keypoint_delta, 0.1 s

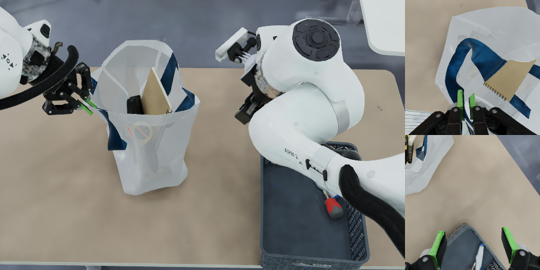R 109 772 617, -18 89 42, 60 -24 76, 74. L -254 817 633, 43 90 9, 65 -38 66, 7. Camera 1045, 0 83 56, 100 0 0

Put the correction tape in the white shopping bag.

R527515487501503497511501500 L500500500495503495505498504
